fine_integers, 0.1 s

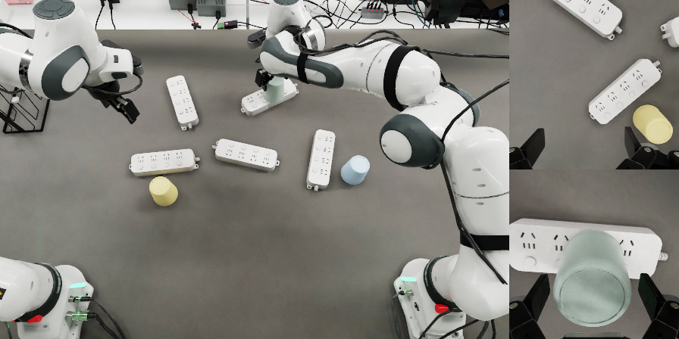R 662 -106 87, 0 1 -100, 54 -84 -1, 88. L 445 339 242, 0 1 -100, -57 -82 -1, 88. Camera -63 -3 1034, 39 -3 -92, -2 -100 2
66199,-10590,8677,-30070,-8795,-88,8840,44513,33884,24168,-29863,9437,-26,8767

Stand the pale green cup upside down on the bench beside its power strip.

66240,-10541,8719,-30099,-8821,-92,8829,44531,33865,24165,-29862,9440,-21,8838
